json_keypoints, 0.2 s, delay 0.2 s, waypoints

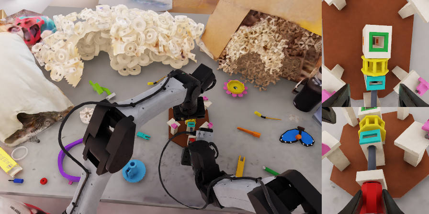R 329 -75 60, 85 18 -50, 11 -98 -17, 20. L 411 -54 113, 30 -13 -95, 14 -97 18, 52. Camera -66 -12 752, 62 8 -78, 13 -99 0
{"right": {"points": [226.9, -96.7, 119.8, 326.4, -55.5, 63.2, 330.7, -94.5, 56.4]}, "left": {"points": [375.5, -39.0, 226.4, 416.5, -89.4, 119.3, 406.1, -19.1, 106.5]}}

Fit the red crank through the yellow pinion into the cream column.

{"right": {"points": [235.3, -94.2, 131.9, 339.4, -54.9, 83.5, 343.1, -90.0, 76.3]}, "left": {"points": [376.5, -40.4, 223.2, 416.3, -90.1, 115.2, 406.3, -18.9, 103.3]}}
